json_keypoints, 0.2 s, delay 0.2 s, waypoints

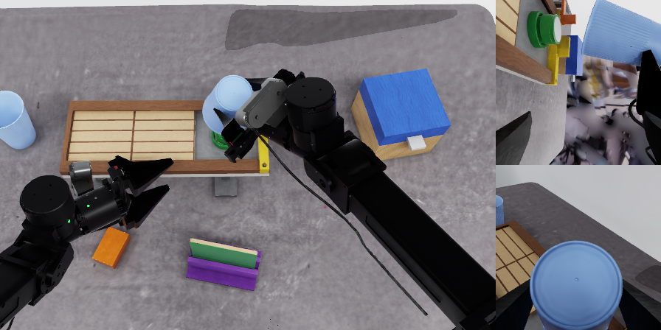R 421 -42 266, 69 62 -38, 70 -70 14, 65. L 318 76 196, 49 -86 -14, 4 -14 99, 87. Camera -13 -14 928, 43 -6 -90, -6 -100 4
{"right": {"points": [338.5, -116.7, 311.2, 391.3, -12.6, 260.2, 451.2, -72.3, 271.9]}, "left": {"points": [259.4, 179.0, 213.4, 320.1, 68.0, 249.3, 315.8, 83.3, 143.2]}}

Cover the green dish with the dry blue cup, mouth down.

{"right": {"points": [358.6, -88.0, 293.3, 422.2, -4.7, 225.2, 461.4, -62.6, 226.9]}, "left": {"points": [191.0, 214.8, 181.9, 257.0, 101.5, 172.4, 286.1, 175.5, 100.0]}}
